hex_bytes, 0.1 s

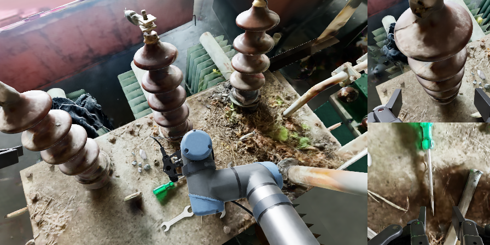R 42 761 137, 0 100 0, -40 0 92, 34. L -393 425 110, -4 87 48, 100 2 4, 87. Camera 857, 2 92 39, 100 -2 0

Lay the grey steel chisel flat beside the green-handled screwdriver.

811815802800800800990800800800800800800009
